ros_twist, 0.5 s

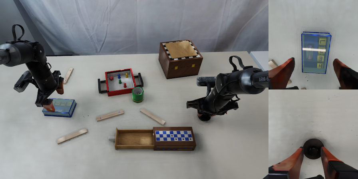R 307 -298 38, 26 -3 -97, -9 -100 0, 31. L 370 271 66, -2 0 -100, 99 -11 -2, 81. Camera -75 -37 592, 68 0 -73, -3 -100 -3

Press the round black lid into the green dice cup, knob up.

right_twist: {linear: {x: 0.001, y: 0.000, z: -0.001}, angular: {x: 0.00, y: 0.00, z: 0.00}}
right_gripper: {position: 0.032}
left_twist: {linear: {x: 0.001, y: 0.000, z: 0.002}, angular: {x: 0.00, y: 0.00, z: 0.00}}
left_gripper: {position: 0.082}
